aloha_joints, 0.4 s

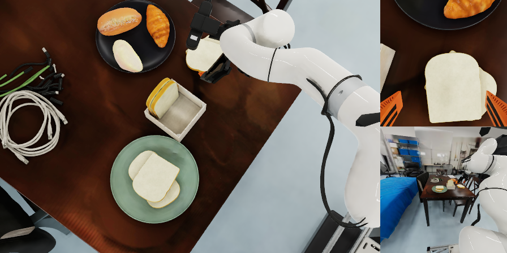R joints -20 -52 -114 17 -42 -46, 841 -234 80, 43 6 -90, 27 -96 6, 119. Camera 558 249 1429, 15 -20 -97, -81 -58 0
[-0.348, -0.901, -1.995, 0.300, -0.734, -0.807, 0.84]

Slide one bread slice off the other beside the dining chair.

[-0.377, -0.991, -2.139, 0.312, -0.858, -0.848, 0.84]
